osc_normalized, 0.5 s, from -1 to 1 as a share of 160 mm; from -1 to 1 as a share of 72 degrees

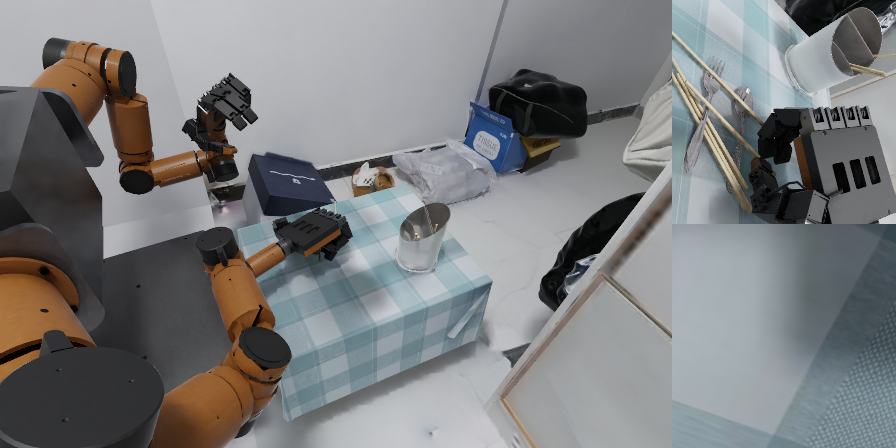R 491 -19 5, 17 -5 -98, -94 29 -18, 8, tips -95 -84 138, -83 -94 136, -53 -102 134, -37 -90 43, -19 -109 35. L 340 167 305, 29 -82 -50, 59 -26 77, 84, tips -95 67 155, -127 154 152, -103 174 151, -37 90 43, -19 109 35. Camera 223 -673 794, 30 65 -70, 91 -42 0

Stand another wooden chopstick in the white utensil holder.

[-0.002, -0.012, 0.111, 0.002, 0.000, 0.000, 0.90, 0.000, 0.000, 0.000, 0.000, 0.000, 0.000, 0.000, 0.000, 0.000, 0.000, 0.000, 0.000, 0.000, 0.000, 0.000, 0.000, 0.000, 0.000, 0.000, 0.000, 0.000, -0.11, 0.000, 0.000, 0.000, 0.000, 0.000, 0.000, 0.000, 0.000, 0.000, 0.000, 0.000, 0.000, 0.000, 0.000, 0.000]
